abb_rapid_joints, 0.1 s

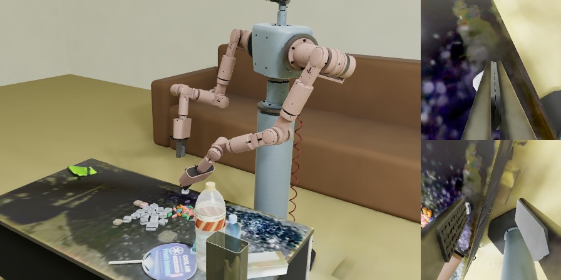R joints -76 85 79 -98 17 100 51, 420 -207 152, 15 20 -97, -58 -78 -24, 50. L joints -107 -106 150 -43 -27 26 28, 435 -78 32, 22 -63 -74, -95 -32 -1, 0. Camera 939 1679 943, -32 -88 -34, -94 34 0
T_ROB_R: MoveAbsJ [-76.1,85.4,79.5,-98.0,16.8,100.0,51.1], vmax, fine, tool0;
T_ROB_R: g_MoveTo 50.1;
T_ROB_L: MoveAbsJ [-107.1,-106.1,150.0,-43.4,-27.4,25.8,28.2], vmax, fine, tool0;
T_ROB_L: g_MoveTo 0.0;

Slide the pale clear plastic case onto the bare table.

T_ROB_L: MoveAbsJ [-107.0,-106.1,150.1,-43.6,-27.3,26.2,28.1], vmax, fine, tool0;
